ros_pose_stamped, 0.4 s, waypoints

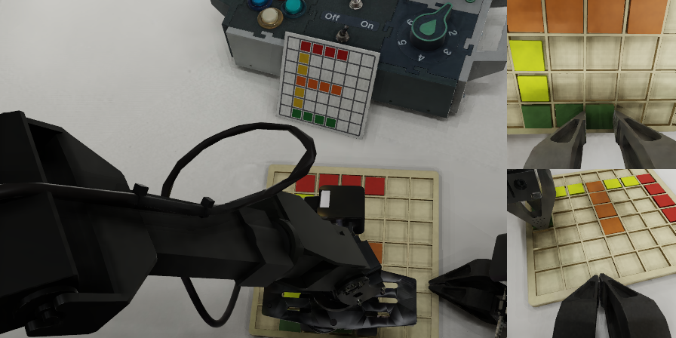R 190 -93 18, 23 81 -54, 96 -28 -1, 0. L 149 18 22, 0 -1 -100, -5 -100 1, 22. Camera 0 4 729, 42 16 -89, 7 -99 -14
right_pose: {position: {x: 0.1905, y: -0.0927, z: 0.0184}, orientation: {x: -0.705, y: -0.525, z: -0.379, w: 0.291}}
right_gripper: {position: 0.0000}
left_pose: {position: {x: 0.1486, y: 0.0181, z: 0.0220}, orientation: {x: 1.000, y: -0.027, z: -0.001, w: 0.003}}
left_gripper: {position: 0.0222}

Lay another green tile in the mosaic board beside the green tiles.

right_pose: {position: {x: 0.1904, y: -0.0935, z: 0.0155}, orientation: {x: -0.708, y: -0.526, z: -0.373, w: 0.288}}
left_pose: {position: {x: 0.1470, y: 0.0190, z: 0.0208}, orientation: {x: 1.000, y: -0.030, z: -0.002, w: 0.002}}
left_gripper: {position: 0.0144}
